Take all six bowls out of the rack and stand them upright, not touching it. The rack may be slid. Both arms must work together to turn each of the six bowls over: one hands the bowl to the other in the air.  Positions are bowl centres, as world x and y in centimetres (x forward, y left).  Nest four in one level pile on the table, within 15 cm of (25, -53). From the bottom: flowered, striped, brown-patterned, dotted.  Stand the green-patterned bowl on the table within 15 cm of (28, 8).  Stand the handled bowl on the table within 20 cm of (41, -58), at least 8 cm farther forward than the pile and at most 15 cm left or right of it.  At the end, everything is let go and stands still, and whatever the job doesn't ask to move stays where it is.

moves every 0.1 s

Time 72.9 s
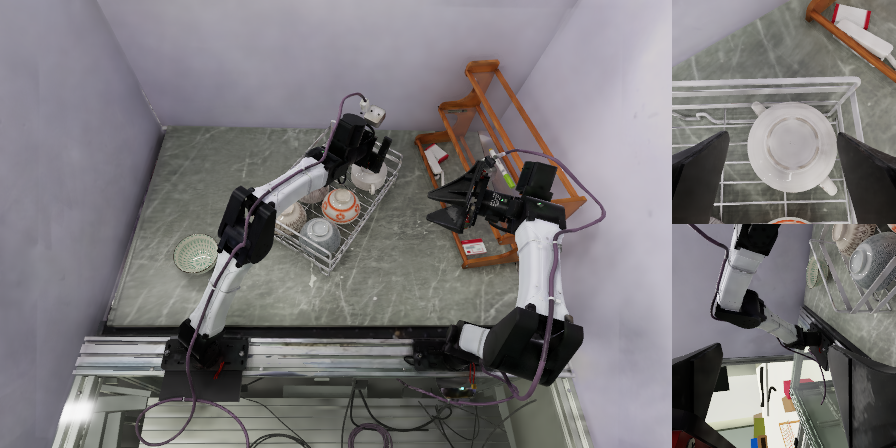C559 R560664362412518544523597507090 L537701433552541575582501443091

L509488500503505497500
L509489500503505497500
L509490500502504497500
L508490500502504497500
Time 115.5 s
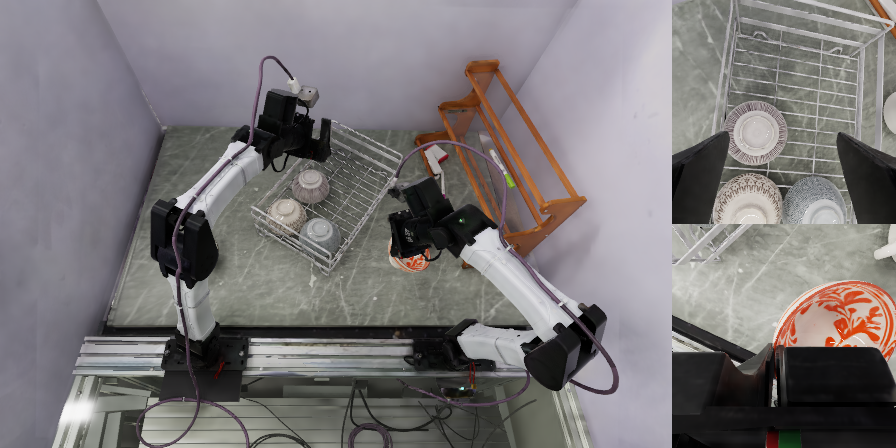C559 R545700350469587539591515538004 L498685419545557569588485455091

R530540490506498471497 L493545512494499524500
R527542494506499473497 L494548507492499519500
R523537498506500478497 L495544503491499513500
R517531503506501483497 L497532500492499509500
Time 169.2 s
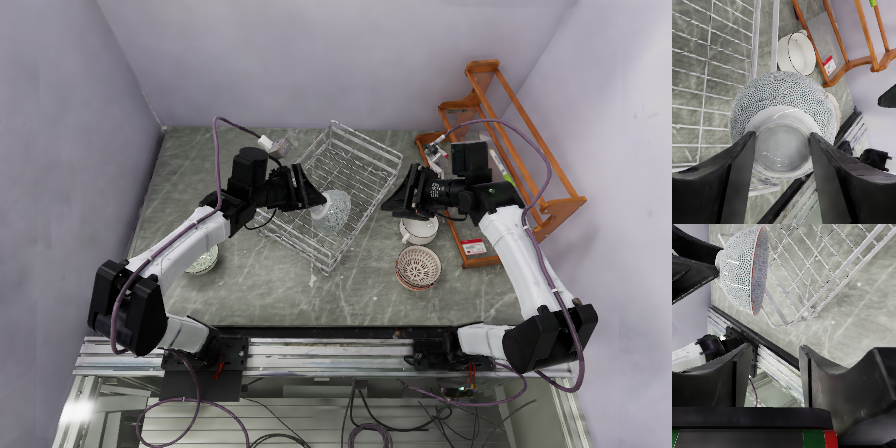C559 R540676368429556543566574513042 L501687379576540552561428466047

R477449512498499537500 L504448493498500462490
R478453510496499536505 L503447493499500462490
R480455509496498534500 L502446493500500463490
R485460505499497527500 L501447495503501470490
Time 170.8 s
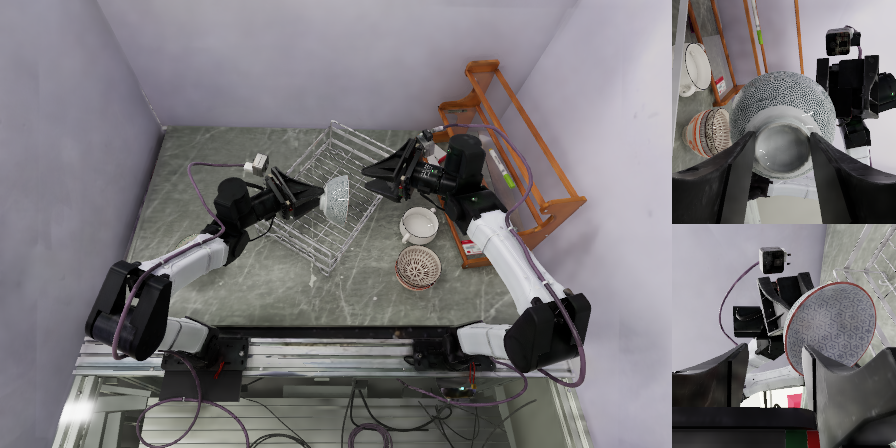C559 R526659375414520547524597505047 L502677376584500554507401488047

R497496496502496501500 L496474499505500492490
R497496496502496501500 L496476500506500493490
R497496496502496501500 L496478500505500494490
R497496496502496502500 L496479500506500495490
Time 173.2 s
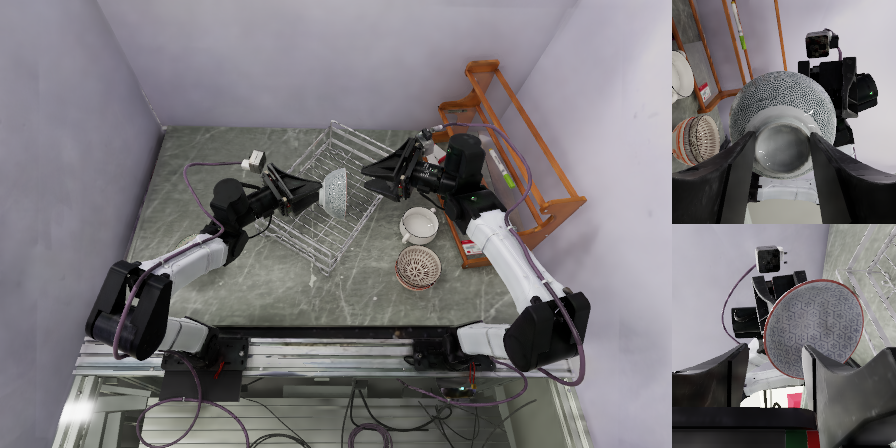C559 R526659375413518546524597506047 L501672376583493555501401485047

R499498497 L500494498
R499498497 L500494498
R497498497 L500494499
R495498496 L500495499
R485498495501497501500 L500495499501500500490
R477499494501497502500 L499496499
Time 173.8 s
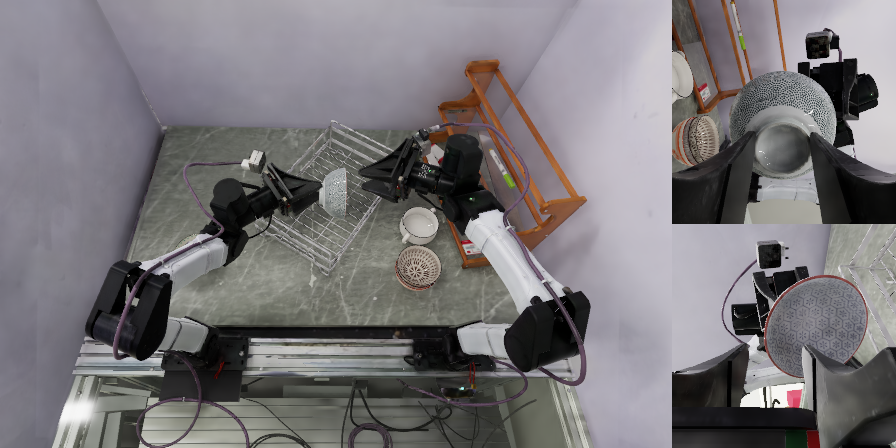C559 R523658374412518543523597507047 L501672376583493555501401485047

R472499494501497502493 L499496499
R472499497500499503493 L499496499
R480500501499501502494 L500496499
R487500503499502502500 L500496499
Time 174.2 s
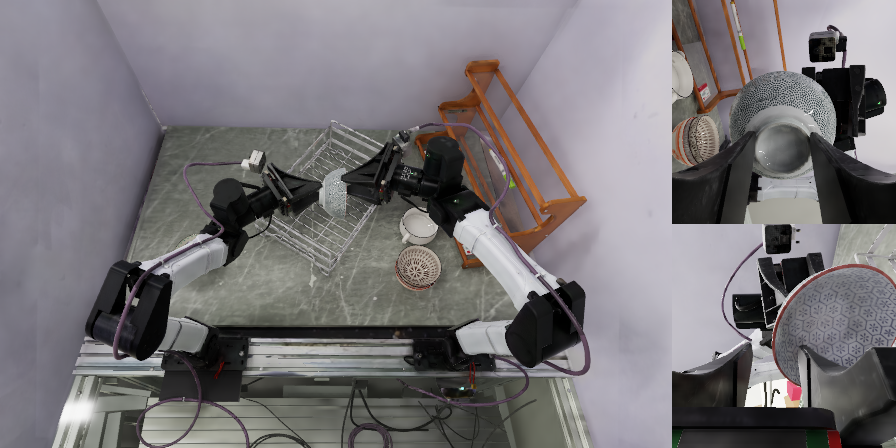C559 R514659371409516538521597509040 L501672376583493555501401485047

R495500505499503501500 L500496499
R499499505499503501500 L500496499
R500499504499502501460 L499496499
R500499503499502501460 L499496499
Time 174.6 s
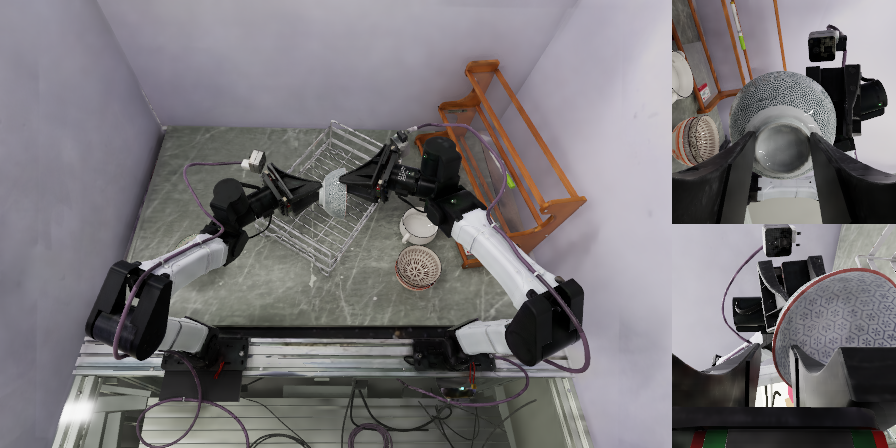C559 R513659372410516540521597509015 L501672376583493555501401485047

R500499503499502501474 L500496499
R500498502 L500496499
R500498502 L500496499
R500498502 L500496499
R500498502 L500496499500500500519
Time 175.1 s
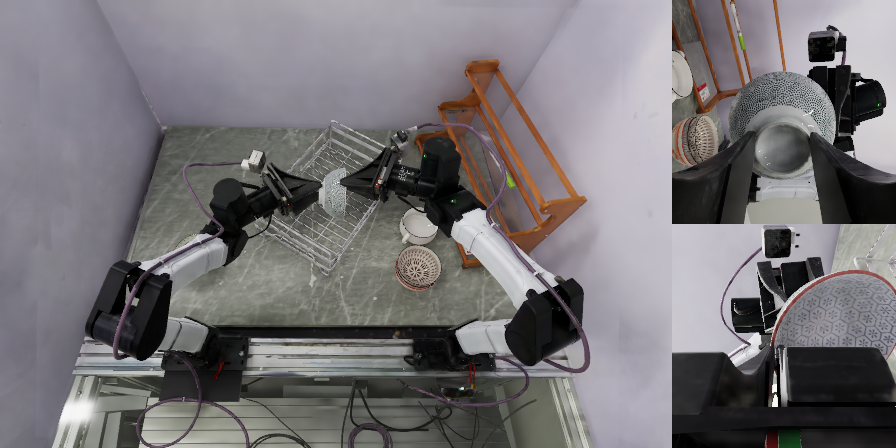C559 R513659372410516540522597509004 L501672376583493555501401485047

R500498502 L500496498501500500519
R500498502 L500496499501500500518
R500497500
R501497499 L501502501
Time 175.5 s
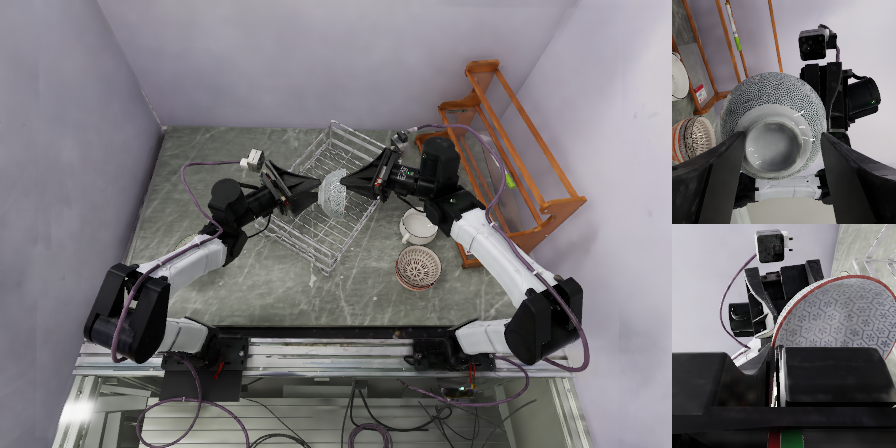C559 R513659373410517541521597507003 L501670376583491555500401483064

R501497499 L501503501
R500497499 L501503501
R504495499 L498503501498500501509
R507493499 L494503500498500501509
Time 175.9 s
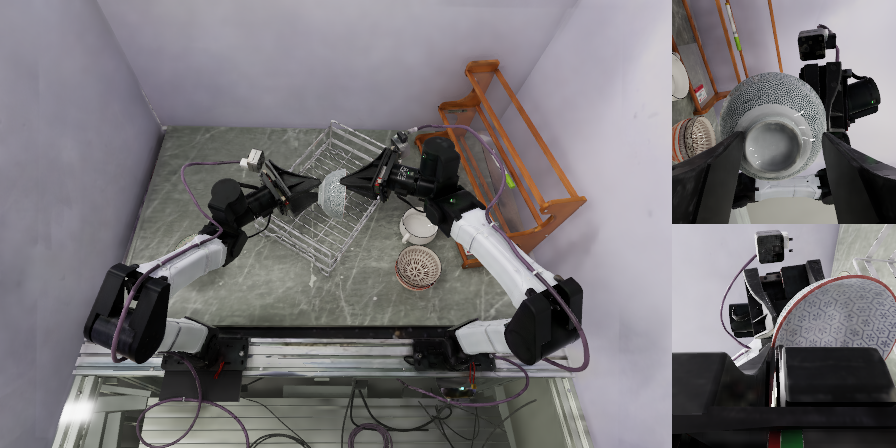C559 R513659373410517541521598506003 L501670376583491555500401483066

R516491497503499497498 L482503497499501501523
R524489494504498493498 L472504494498501501517
R530493489505497486498 L464507488498501502515
R532491483509495481498 L463513481496502502500
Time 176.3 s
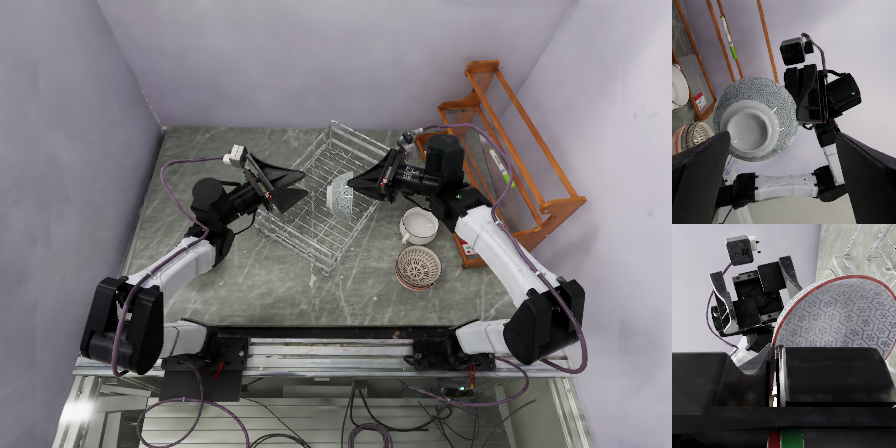C559 R518662373413526541530595503003 L491666375581487557499402478090

R530495476511492477498 L464517477494504502500
R530502471511491474498 L465520476493505502500
R531510471509491472498 L468521478491505502500
R533515473508493471498 L471522479491505501500
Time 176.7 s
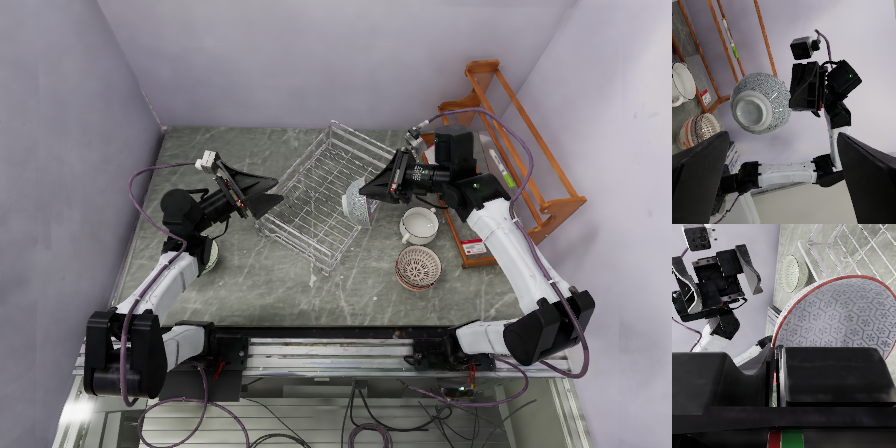C559 R525663368418543538550586513003 L478665370581486557500403475091

R534516475508494470498 L481520483491506501500
R534517477508494469498 L489520487490505500500
R534517477509494469498 L497519492491505500500
R534517478509494469498 L501518495491504500500
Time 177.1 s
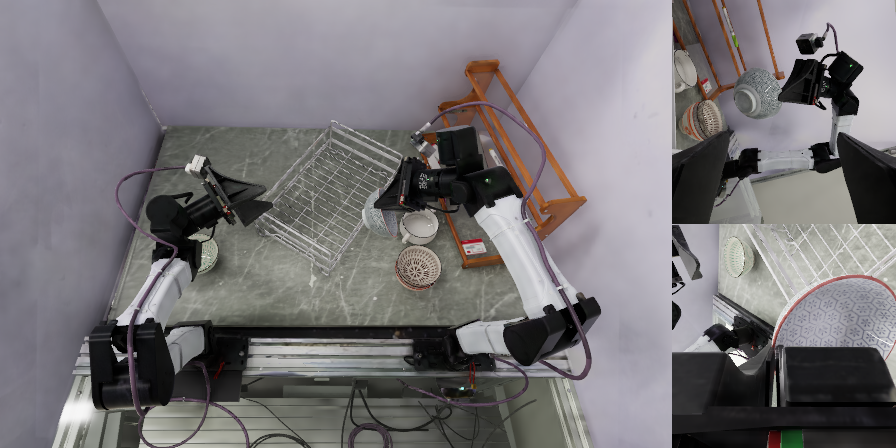C559 R533669363431562538571567519003 L474665366583487554500403476091

R532517477508493469498 L501517499492502500500
R533515476508493469498 L501517501492501499500
R534512478509493470498 L500517502492500499500
R535511479509494470498 L500517502492500499500
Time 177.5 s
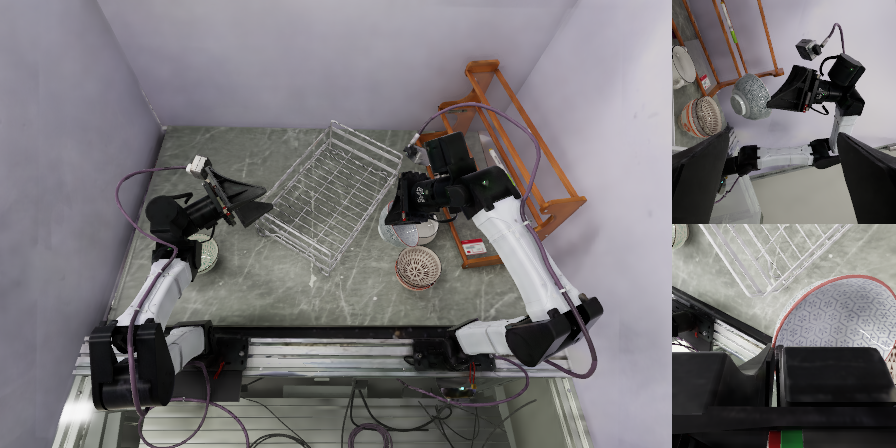C559 R539676357449578536586544526003 L474665365584487553500403477091

R536510479509494470498 L500517502492500500500
R537509480509495469498 L500517502492500500500
R538511481509495469498 L500516502492500500500
R539513481509496469498 L500517503492500500500
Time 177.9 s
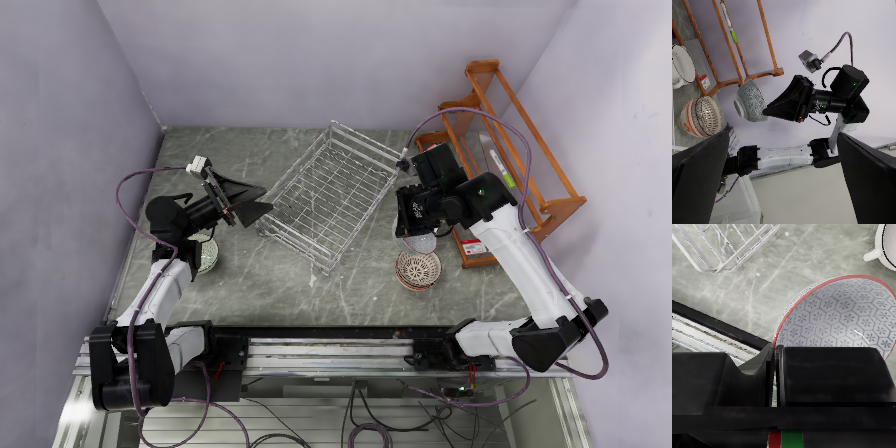C559 R545679353466586539592522533003 L474665365584487553500403476091

R538523484508496469498 L500517503492500500500
R536532485506497470498 L500517503492500500500
R530526491505498476498 L500517503492500500500
R524523497505500481498 L500517503492500500500
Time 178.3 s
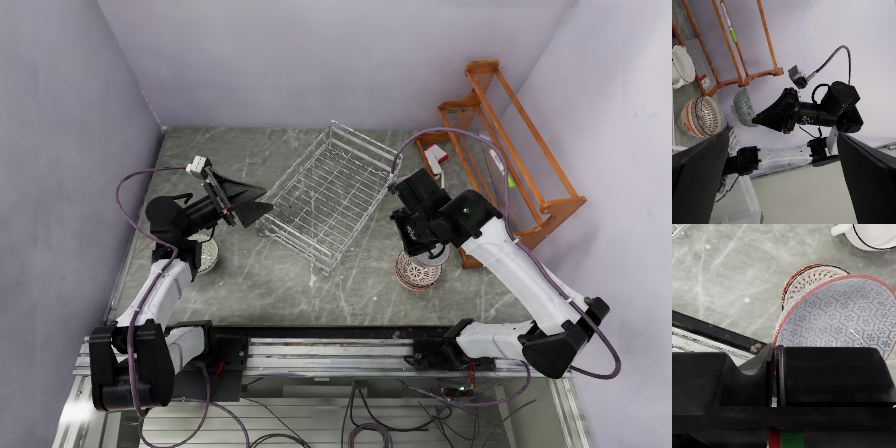C559 R551689347487591541592496539003 L474665365584487553500403476091

R518517502506500486498 L500517503492500500500
R515517502506500488498 L500517503492500500500
R513515502505500490498 L500515503493500500500
R511510502505500491498 L500510503495500500500
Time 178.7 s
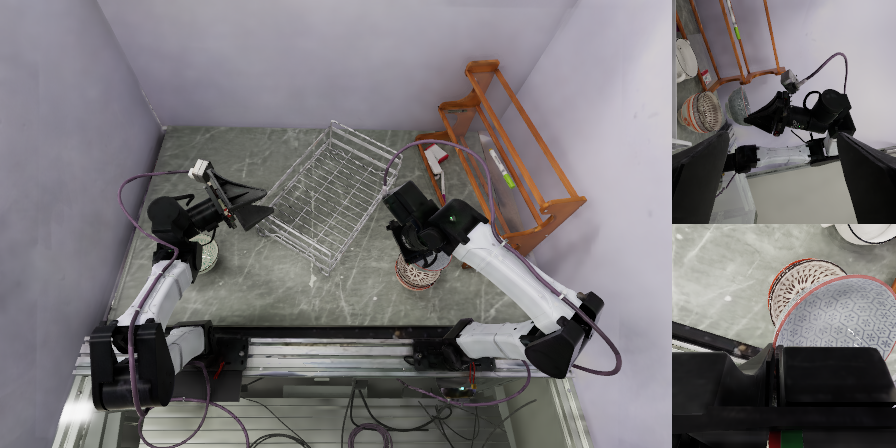C559 R553696346495591542591487540003 L474668365584490553499402482091

R511506503505500493498 L500506503
R511503502505501494498 L500503502
R511503502504501494498 L500502502
R511503501504501494498 L500502502
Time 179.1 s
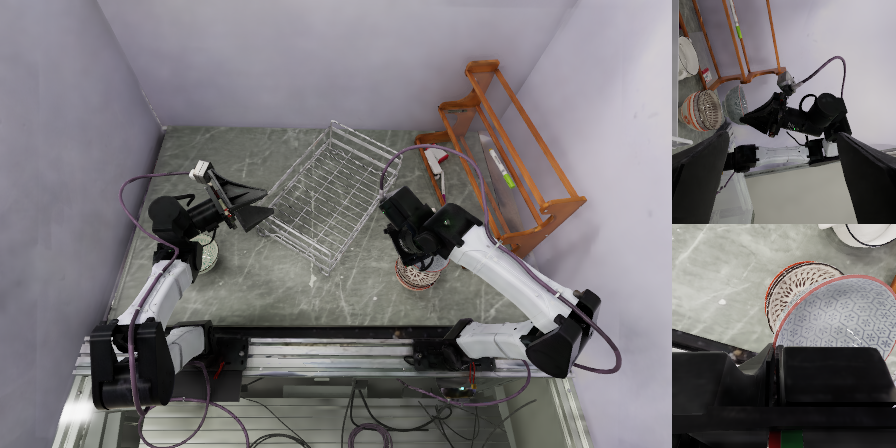C559 R553698347497590543590484540003 L474669365584490553499401483091

R511504501504501493498 L500502501
R511506500503501493498 L500502501
R512503500503501494498 L500502501
R512500501503501495498 L500502501
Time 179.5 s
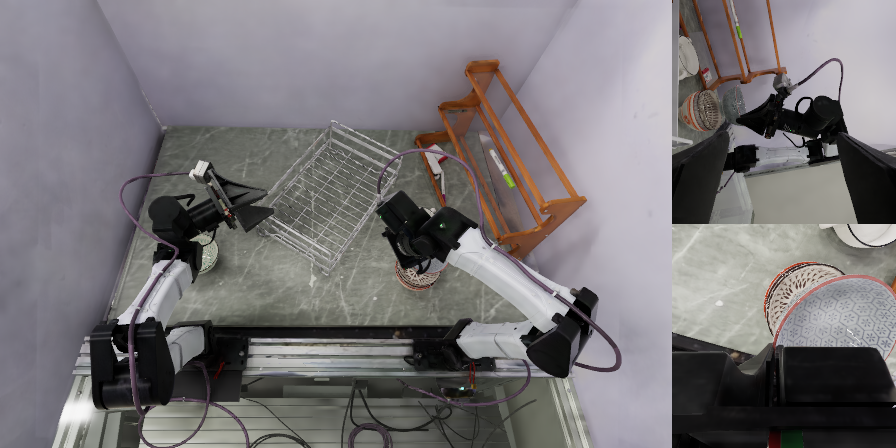C559 R553701347498590544589482541003 L474669365584490553499401484091

R512498501503501495498 L500502501
R511497501503501495498 L500502501
R512497500503501495498 L500502501
R512497500502501495498 L500501501
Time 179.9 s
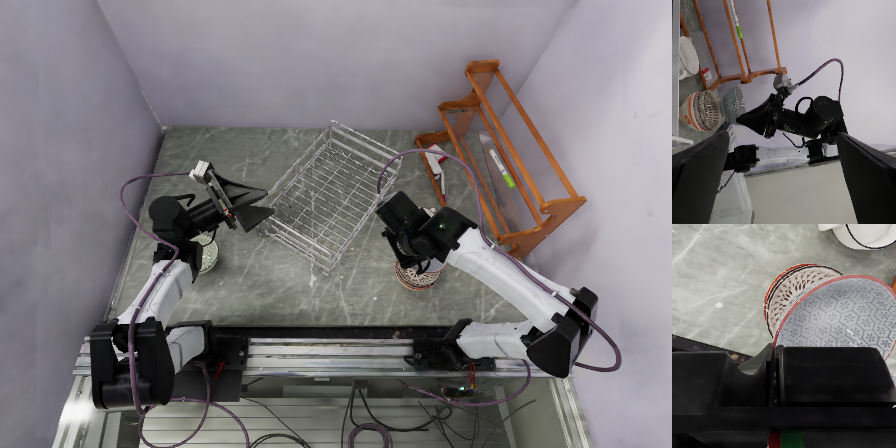C559 R552701347498590544589481541003 L474669365584491553499401484091

R512497500502501495498 L500501501
R512497500502501495498
R512497500502501495498
R512497500502501495498
R512497500502501495498
R512497499502501495498
